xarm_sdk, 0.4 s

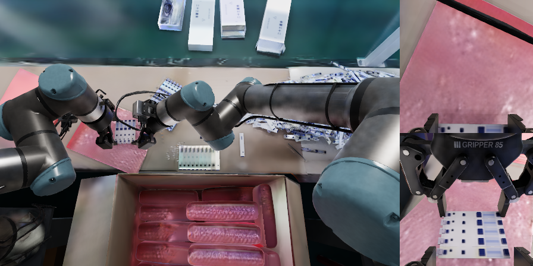R 325 225 38, -5 71 -70, 100 7 0, 88. L 321 291 36, 0 0 -100, 100 7 0, 79. Camera 73 3 745, 33 1 -94, 1 -100 -1
right.set_servo_cartesian([325.5, 224.5, 37.9, 179.9, -45.3, 93.9])
right.set_gripper_position(850)
left.set_servo_cartesian([320.6, 290.5, 35.9, -179.9, 0.2, 94.1])
left.set_gripper_position(771)

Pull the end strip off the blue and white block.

right.set_servo_cartesian([325.4, 227.6, 34.0, 180.0, -45.3, 93.8])
left.set_servo_cartesian([320.7, 290.5, 35.9, -179.9, 0.2, 94.1])
left.set_gripper_position(674)
